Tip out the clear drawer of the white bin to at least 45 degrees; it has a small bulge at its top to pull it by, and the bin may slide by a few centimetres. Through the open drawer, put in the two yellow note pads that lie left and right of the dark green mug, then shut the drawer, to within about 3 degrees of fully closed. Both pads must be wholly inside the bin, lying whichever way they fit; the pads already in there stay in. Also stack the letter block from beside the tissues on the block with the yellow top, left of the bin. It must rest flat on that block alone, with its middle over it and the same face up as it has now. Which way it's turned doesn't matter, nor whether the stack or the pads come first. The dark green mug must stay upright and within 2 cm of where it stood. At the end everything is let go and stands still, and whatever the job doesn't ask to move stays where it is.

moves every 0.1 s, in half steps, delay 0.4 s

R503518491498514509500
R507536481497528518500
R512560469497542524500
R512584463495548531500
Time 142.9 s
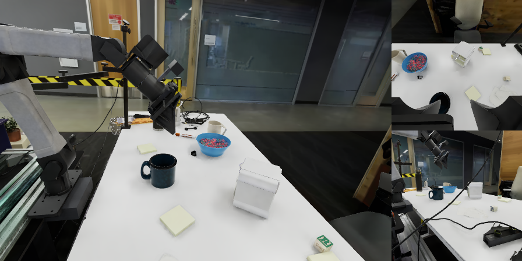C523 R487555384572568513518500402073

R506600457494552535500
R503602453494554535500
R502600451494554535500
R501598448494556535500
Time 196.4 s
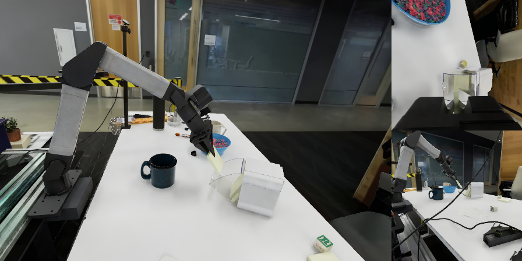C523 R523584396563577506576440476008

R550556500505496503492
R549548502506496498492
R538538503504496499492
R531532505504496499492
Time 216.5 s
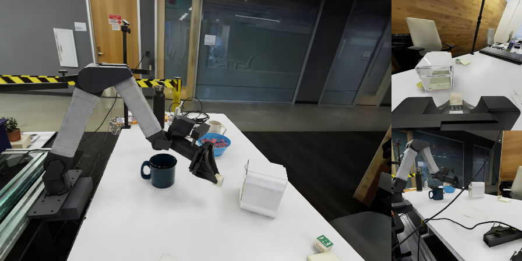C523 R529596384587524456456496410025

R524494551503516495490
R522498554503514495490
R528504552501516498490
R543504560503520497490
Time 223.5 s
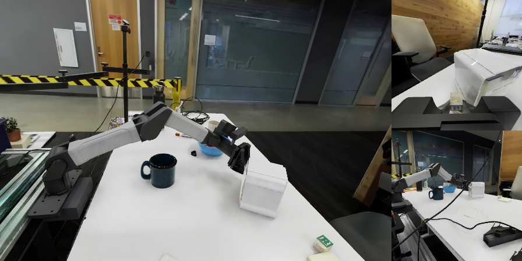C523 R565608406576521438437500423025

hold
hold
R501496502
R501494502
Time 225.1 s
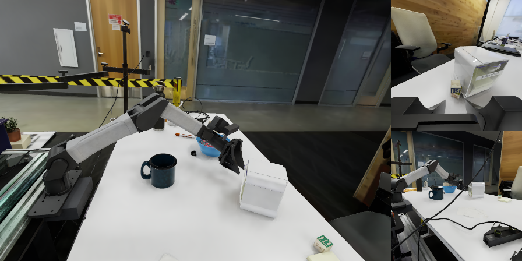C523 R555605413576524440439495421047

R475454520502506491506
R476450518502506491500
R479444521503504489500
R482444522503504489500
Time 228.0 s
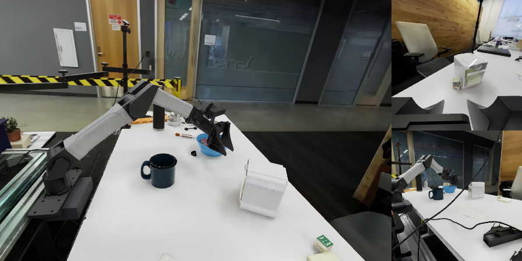C523 R543594423575521437436499423055

R500510500
R500508500
R500508500
R500508500
R500508500
R500508500
R500508500
R500508500
R501508502
R501508502
R501508502
R500506500
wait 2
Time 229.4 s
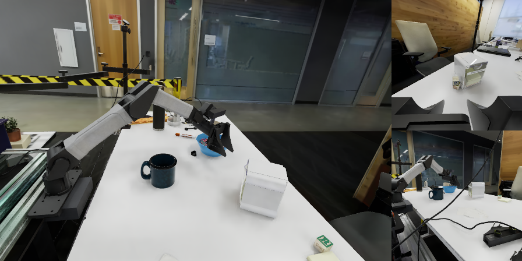C523 R543595423575522437436498423055

done
